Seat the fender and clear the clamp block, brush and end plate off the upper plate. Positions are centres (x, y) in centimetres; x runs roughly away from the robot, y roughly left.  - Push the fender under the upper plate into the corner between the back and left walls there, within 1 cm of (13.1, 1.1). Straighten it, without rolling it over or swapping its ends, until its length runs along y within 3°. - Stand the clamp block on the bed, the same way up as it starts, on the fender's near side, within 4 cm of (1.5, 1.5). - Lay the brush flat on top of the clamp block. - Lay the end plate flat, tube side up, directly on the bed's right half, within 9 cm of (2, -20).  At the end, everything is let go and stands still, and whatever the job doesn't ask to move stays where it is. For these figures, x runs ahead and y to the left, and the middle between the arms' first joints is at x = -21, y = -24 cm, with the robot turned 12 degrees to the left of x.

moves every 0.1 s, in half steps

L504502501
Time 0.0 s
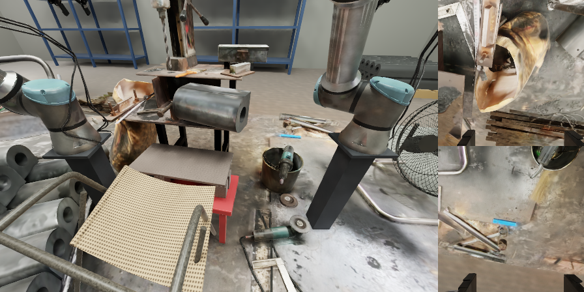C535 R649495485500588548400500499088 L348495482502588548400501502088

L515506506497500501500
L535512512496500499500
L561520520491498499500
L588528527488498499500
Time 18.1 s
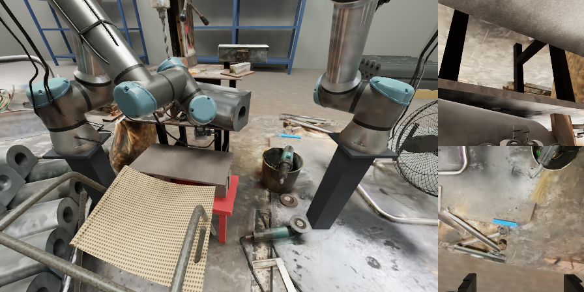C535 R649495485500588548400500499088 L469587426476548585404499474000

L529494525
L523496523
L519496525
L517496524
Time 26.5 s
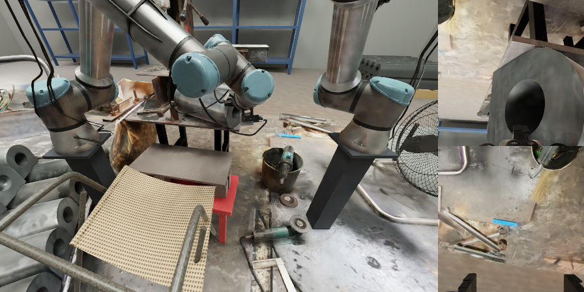C535 R649495485500588548400500499088 L516570422495547588400501494000

L467492538
L500500500500500500500
hold
L508500491
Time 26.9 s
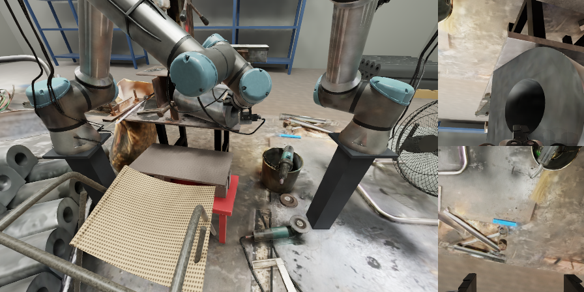C535 R649495485500588548400500499088 L516570423495547588400501494000

L517500482
L519500484
L516500484
L510500490
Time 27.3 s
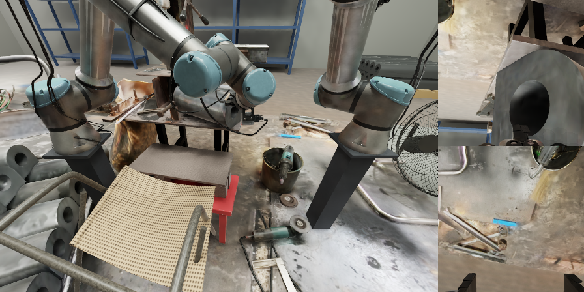C535 R649495485500588548400500499088 L517570421495547588400501493000

L505500493
L502502497
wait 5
L491500499
L481504496501502503500
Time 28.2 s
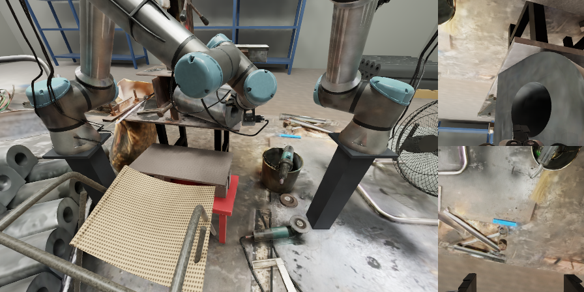C535 R649495485500588548400500499088 L518570421495547588400501494001

L477502501
L477500506
L479498510
L482496512
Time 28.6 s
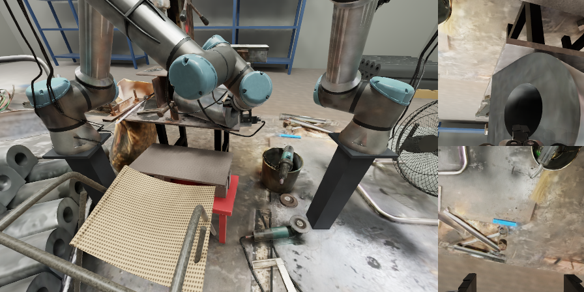C535 R649495485500588548400500499088 L515570421495547588400500494001

L485496514
L488496518
L488498521
L487498523
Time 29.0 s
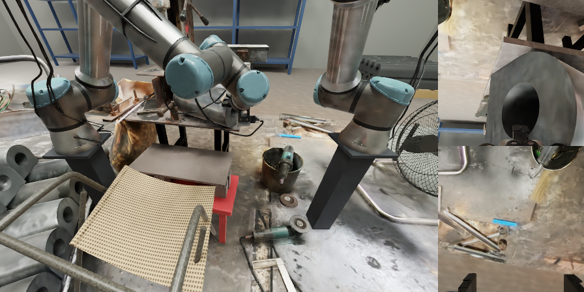C535 R649495485500588548400500499088 L514570421496547588400501495000

L484498523
L484498523
L482496522
L482496522
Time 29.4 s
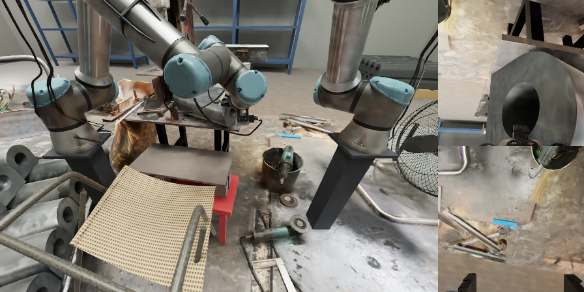C535 R649495485500588548400500499088 L514570422496547588400501495000

L480496525502496501500
L479494527
L478494529
L478494529
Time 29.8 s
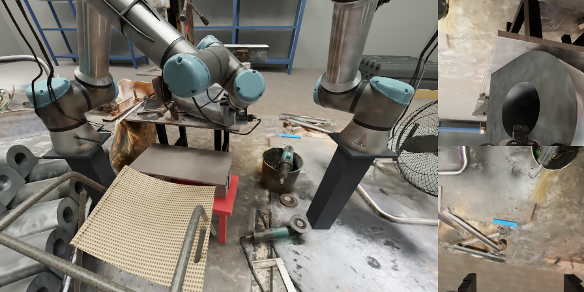C535 R649495485500588548400500499088 L513570424495547588400501494000

L477494530
L473494532
L471494536
L475492533
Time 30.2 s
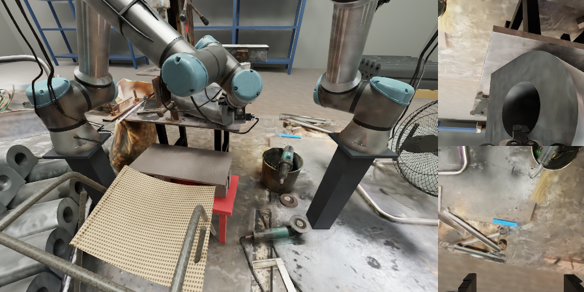C535 R649495485500588548400500499088 L511570425495547588400501494000

L475492533
L470492537
L467492541
L471492536501496503500
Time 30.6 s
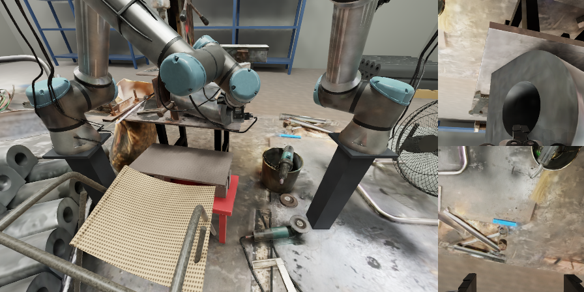C535 R649495485500588548400500499088 L510570427495547588400501494000

L467492541
L464492546
L467494545
L468494543
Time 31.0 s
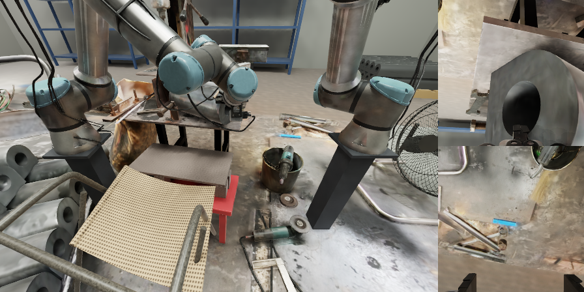C535 R649495485500588548400500499088 L508570429495547588400501493000

L470494540
L500500500500500500500
hold
L506500492
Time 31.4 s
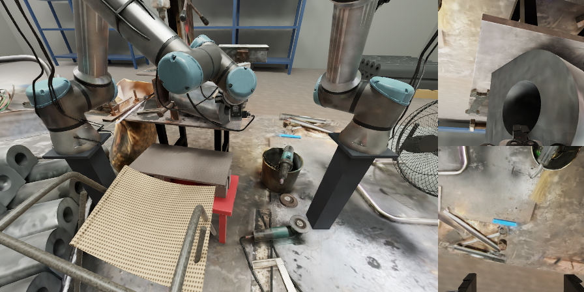C535 R649495485500588548400500499088 L508570429495547588400502493000

L513500485
L514500483
L513500485
L508500491
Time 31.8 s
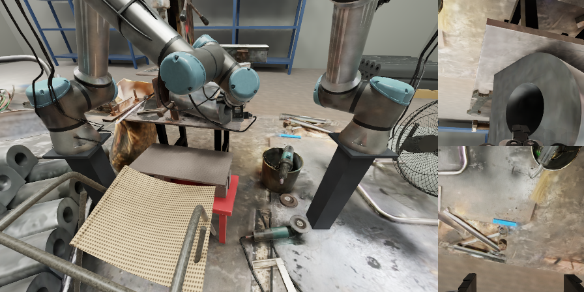C535 R649495485500588548400500499088 L510570427495547588400501493001

L503500495
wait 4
L500500510
L500502517501500503500
L497502522
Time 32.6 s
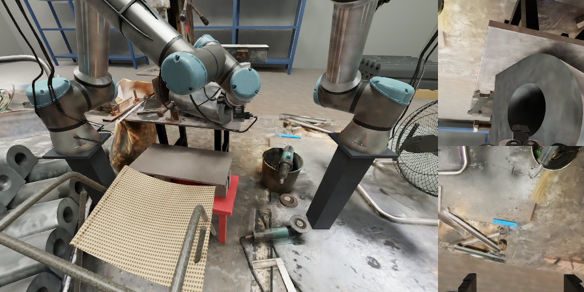C535 R649495485500588548400500499088 L510570427495547588400501493001

L491500523
L488500521
L488500518
L489498516
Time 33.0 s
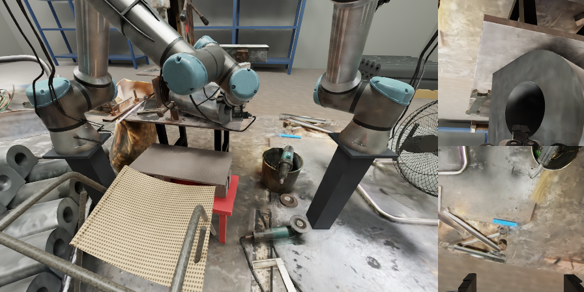C535 R649495485500588548400500499088 L509570429494547588400500493001

L490498518
L489498519
L488498521
L484498523
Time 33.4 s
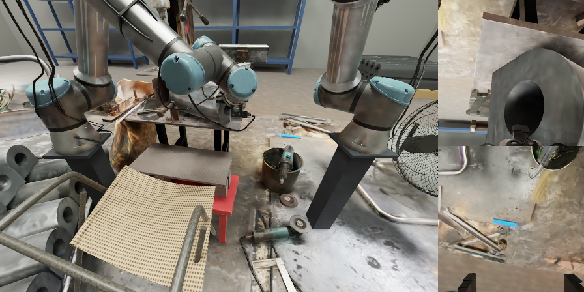C535 R649495485500588548400500499088 L509570430495547588400500494000

L483498525
L480498525
L479498527
L477496530
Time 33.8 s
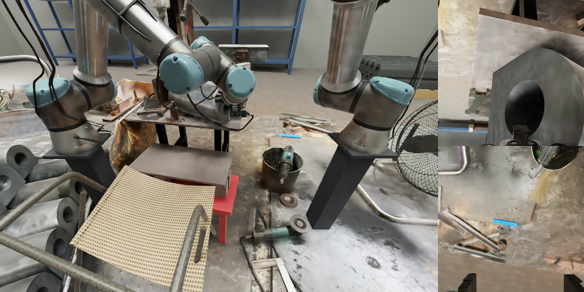C535 R649495485500588548400500499088 L508570432495547588400501494000

L479496527
L481496524
L479496527
L475496529
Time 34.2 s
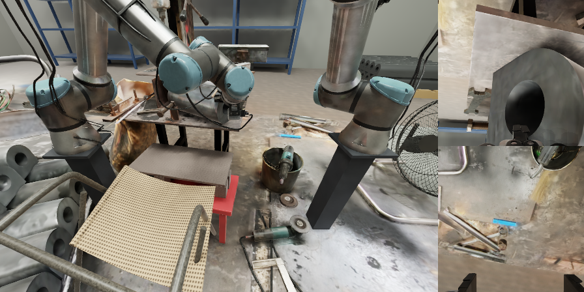C535 R649495485500588548400500499088 L507570433495547588400501494000

L473494532
L475494529
L474494531502496501500
L471494536
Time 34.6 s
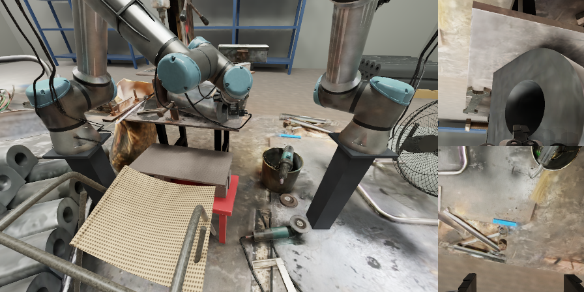C535 R649495485500588548400500499088 L506570433495547588400501494000

L468494539
L471494538
L467494541
L467494541
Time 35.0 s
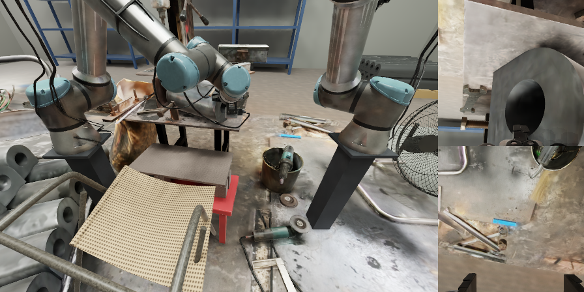C535 R649495485500588548400500499088 L505570435495547588400501493000

L471494536
L467494541
L465494544
L467494541
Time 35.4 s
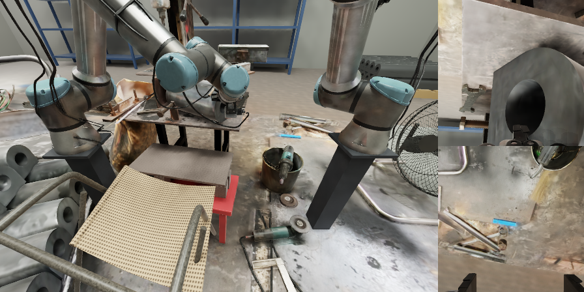C535 R649495485500588548400500499088 L504570436495547588400501493000

L467494541501496503500
L465494544
L464494546501494503500
L473494535
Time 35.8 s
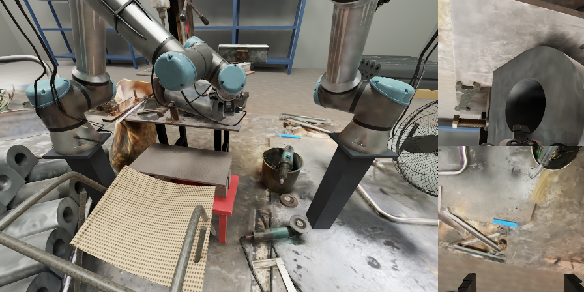C535 R649495485500588548400500499088 L502570439494547588400501493000

L474494531
L472494534
L471494536
L474494531
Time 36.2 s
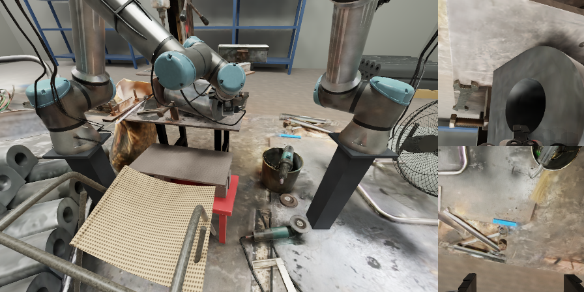C535 R649495485500588548400500499088 L501570440494547588400501492000

L472494534
L469494535
L473494532
L469494535
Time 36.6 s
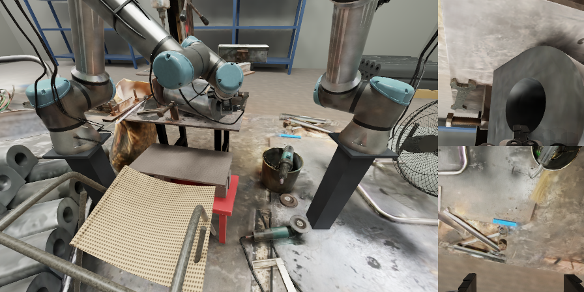C535 R649495485500588548400500499088 L500569441493547588400501492000

L471494536
L477492526
L479492520
L483490515
